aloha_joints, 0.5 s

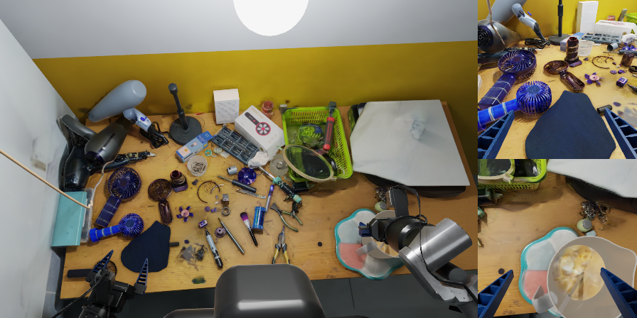R joints 40 -84 -55 -139 101 -76 124, 300 -399 188, 44 -7 -90, 0 -100 8, 101. L joints 54 12 26 -133 -69 -42 -8, 238 318 105, 93 -24 -28, -25 -97 0, 101. Camera 73 17 1111, 43 -2 -90, -3 -100 1
[0.938, 0.207, 0.459, -2.327, -1.205, -0.738, -0.142, 1.00, 0.690, -1.474, -0.962, -2.418, 1.764, -1.322, 2.156, 1.00]

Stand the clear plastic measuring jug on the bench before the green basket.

[0.938, 0.207, 0.459, -2.327, -1.205, -0.738, -0.142, 1.00, 0.791, -1.625, -0.937, -2.487, 1.828, -1.315, 2.392, 1.00]
